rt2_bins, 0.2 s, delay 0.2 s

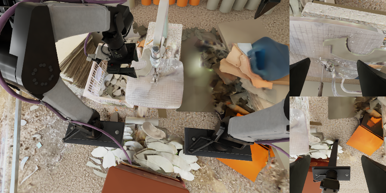R 272 -275 817, 47 1 -89, -2 -100 -2, 87. L 266 105 560, -1 -7 -100, 100 4 -1, 80. Camera -75 0 1073, 38 9 -92, 9 -99 -5

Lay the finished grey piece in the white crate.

0 128 128 128 128 128 128 0 128 128 123 128 128 128 22
